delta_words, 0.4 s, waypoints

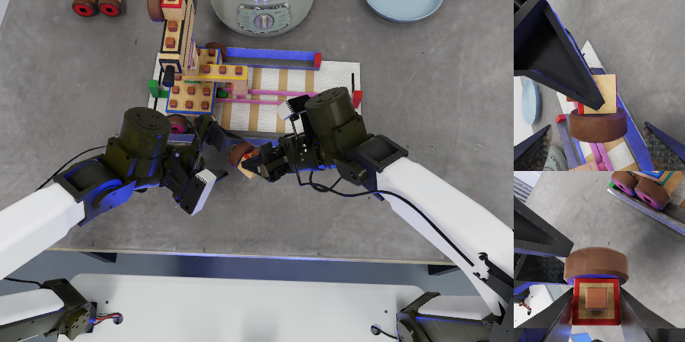R -12 644 259, -80 59 11, 55 64 53, 31. L -50 632 264, 72 60 34, -41 77 -49, 70. Camera 795, -1 94 35, 100 1 0

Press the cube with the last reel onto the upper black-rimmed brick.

R right 0 tipaway 0 close 31 L right 15 down 14 away 9 ccw 1 close 1
